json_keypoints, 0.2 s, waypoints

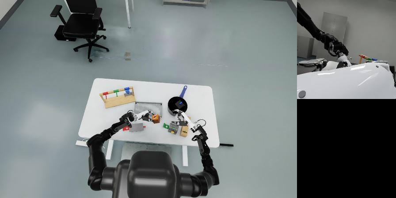R 407 -159 179, -5 96 27, 98 0 20, 69, tips -52 92 196, -52 192 182, -63 128 153, -84 130 144, -104 131 134. L 423 -25 51, -15 -98 -10, 92 -10 -38, 51, tips 39 116 194, 42 190 192, 56 130 159, 76 134 150, 96 137 141. Camera 67 10 1147, 43 2 -90, 7 -100 2
{"right": {"points": [413.2, -273.9, 146.3, 363.1, -158.6, 170.2, 450.6, -158.9, 188.3], "thumb": [-51.7, 92.3, 195.6], "index": [-52.4, 191.8, 181.6], "middle": [-63.5, 128.2, 152.5], "ring": [-83.9, 130.4, 144.1], "little": [-103.5, 130.9, 133.8]}, "left": {"points": [440.8, 92.9, 63.2, 455.8, -28.7, 37.2, 390.2, -21.6, 64.6], "thumb": [38.7, 116.2, 193.6], "index": [41.7, 190.3, 192.1], "middle": [55.6, 130.4, 158.9], "ring": [75.7, 134.4, 150.0], "little": [95.5, 137.3, 140.7]}}

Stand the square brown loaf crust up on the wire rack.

{"right": {"points": [413.8, -273.6, 147.0, 361.3, -158.2, 170.4, 453.5, -158.5, 189.4], "thumb": [-51.8, 92.8, 195.7], "index": [-52.7, 190.7, 182.3]}, "left": {"points": [499.2, 118.6, 91.1, 502.1, 9.9, 39.1, 479.0, 10.1, 42.7], "thumb": [38.7, 115.9, 193.6], "index": [41.7, 190.2, 192.1]}}
